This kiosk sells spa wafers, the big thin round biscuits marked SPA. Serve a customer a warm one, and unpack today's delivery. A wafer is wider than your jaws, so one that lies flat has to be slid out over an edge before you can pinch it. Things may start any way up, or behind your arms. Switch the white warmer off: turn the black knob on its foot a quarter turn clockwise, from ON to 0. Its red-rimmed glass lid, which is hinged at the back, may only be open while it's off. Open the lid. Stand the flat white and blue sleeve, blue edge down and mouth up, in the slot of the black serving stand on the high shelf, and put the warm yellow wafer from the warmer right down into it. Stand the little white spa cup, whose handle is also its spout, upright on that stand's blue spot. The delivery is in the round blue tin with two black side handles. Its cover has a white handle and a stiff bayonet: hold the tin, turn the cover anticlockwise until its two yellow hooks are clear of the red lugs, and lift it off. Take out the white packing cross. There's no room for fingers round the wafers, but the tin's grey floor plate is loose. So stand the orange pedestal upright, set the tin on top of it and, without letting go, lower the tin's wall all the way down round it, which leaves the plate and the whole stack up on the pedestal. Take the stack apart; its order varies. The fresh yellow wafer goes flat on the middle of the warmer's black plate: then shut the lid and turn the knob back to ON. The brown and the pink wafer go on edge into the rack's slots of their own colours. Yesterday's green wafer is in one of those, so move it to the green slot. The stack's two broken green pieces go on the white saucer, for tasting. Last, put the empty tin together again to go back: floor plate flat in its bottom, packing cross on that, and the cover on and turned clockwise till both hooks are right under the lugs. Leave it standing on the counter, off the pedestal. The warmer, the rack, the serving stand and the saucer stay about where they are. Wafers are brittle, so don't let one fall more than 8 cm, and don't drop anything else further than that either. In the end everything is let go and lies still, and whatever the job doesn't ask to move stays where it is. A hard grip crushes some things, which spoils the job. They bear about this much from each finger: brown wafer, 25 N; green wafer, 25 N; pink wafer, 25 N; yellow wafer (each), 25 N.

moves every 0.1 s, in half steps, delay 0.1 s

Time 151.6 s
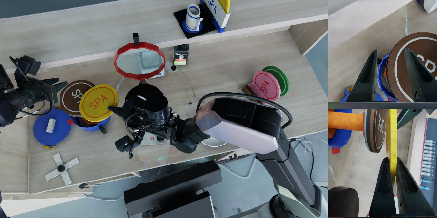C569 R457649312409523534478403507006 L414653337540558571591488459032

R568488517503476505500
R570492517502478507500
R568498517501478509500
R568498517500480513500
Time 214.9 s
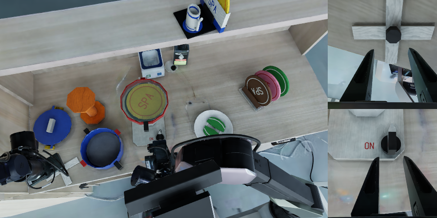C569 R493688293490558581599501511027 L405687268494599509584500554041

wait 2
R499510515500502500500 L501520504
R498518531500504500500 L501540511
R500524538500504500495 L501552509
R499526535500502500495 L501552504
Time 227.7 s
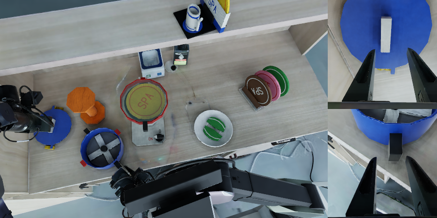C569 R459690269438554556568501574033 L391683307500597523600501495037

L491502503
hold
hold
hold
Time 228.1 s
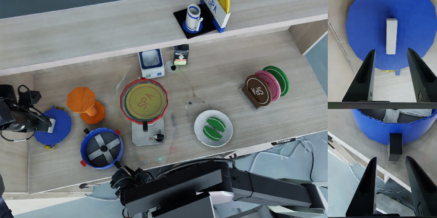C569 R459690269438554556568501574033 L390683308500597523600501493037

hold
R491510514500504500500 L503520505500500500495
R484520528500506500500 L503538511501500498495
R478528535500506500500 L504550512
R478530533 L503550509
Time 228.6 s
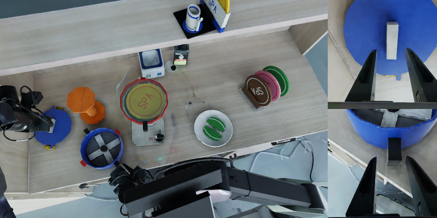C569 R458691272439554558569501572033 L390688308501597522600501493034

R485518518500502500483 L502528507500500500483
R493508508500502500483 L501508504500500500483
R497502501500500500490 L501498504502500501491
L501496504
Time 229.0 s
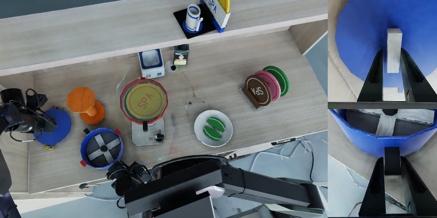C569 R455694275440554559570501571017 L389693309501598522600500493018

L501498503
L501496504
L501498503
R500502500500500500484 L502498501500500500483
R500500500500500500484 L501498503500500500483
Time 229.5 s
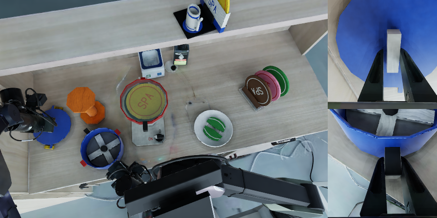C569 R455694275440554558570501571016 L389693310501597522600500493016

R500500500500500500485 L502500501500500500487
R500500500500500500485 L502500501500500500487
R500500500500500500485 L503500499500500500487
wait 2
L506470494
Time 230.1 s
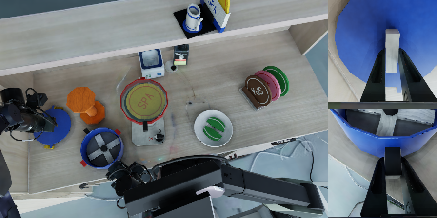C569 R455694275440554558570501571016 L390693310501597522600500493014

L513442487499500504490
L517424487
L529430482502502507490
L535440472499502508490
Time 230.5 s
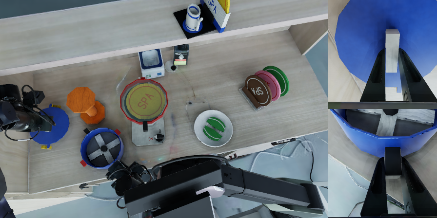C569 R455694275440554558570501571016 L392682308499597522600503493014

L541448467496504505490
L541456472496506505490
L541464474498506506490
L548476476499508504490
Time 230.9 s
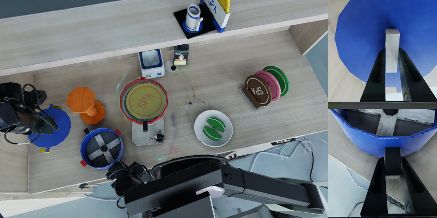C569 R455694275440554558570501571016 L400673302495598521599507491014

L553482475497510503490
L555492480497512501490
L558502484500512500490
L558510486500512500490
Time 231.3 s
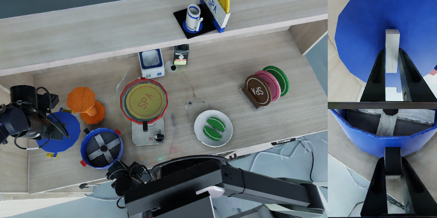C569 R455694275440554558570501571016 L410670298495598520598509484014

L558512484498514499490
L556512483499514497490
L556512483499512497490
L554512482499512497490
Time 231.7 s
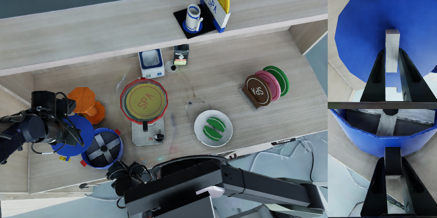C569 R455694275440554558570501571016 L422672295498598520596507475014

L556512483499512496490
L555510480502510494490
L551508481502508494490
L534506486501506496490
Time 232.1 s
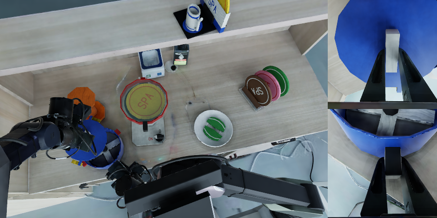C569 R455694275440554558570501571016 L432674292502598520595505469014

L529506489501506496490
L527506490
L527506490499504496490
L522504492
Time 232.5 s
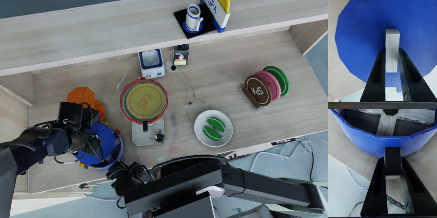C569 R455694275440554558570501571016 L438675290505598521594503466014

L515502494501504498490
L510508495
L505512497
L505516497
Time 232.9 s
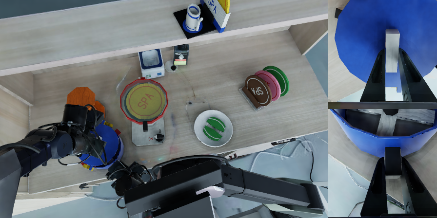C569 R455694275440554558570501571016 L440676289506598521593502464014

L505516497
L503512497
L501506498
hold
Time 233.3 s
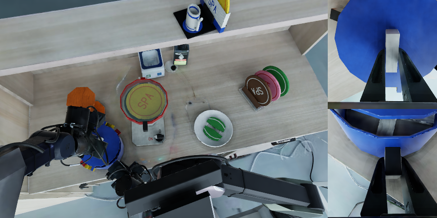C569 R455694275440554558570501571016 L441678289506598521593502464014

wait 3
L501502496
L500504494501502498490
L499508496
L499510497
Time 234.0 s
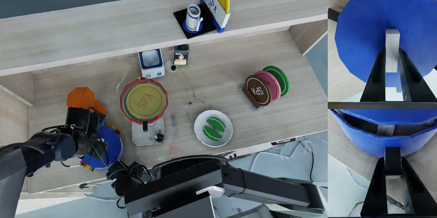C569 R455694275440554558570501571016 L441679288507598521593501463014

L500514500
L498516499
L498514499
L498512499
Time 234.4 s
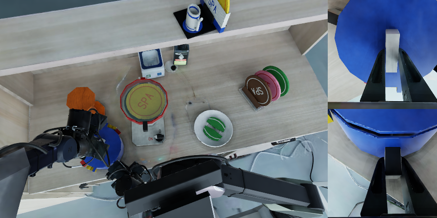C569 R455694275440554558570501571016 L442681289508597521593501463014

L498514499
L498516499
L498518499
L499514497
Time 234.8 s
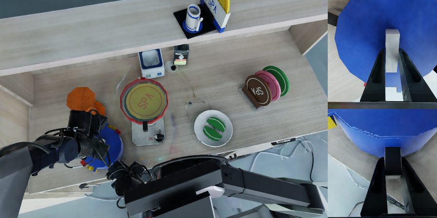C569 R455694275440554559570501571016 L441683289507597522593501463014

L500500500
L500500500500500500490
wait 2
L498508499500504500490
L498512499500508500490
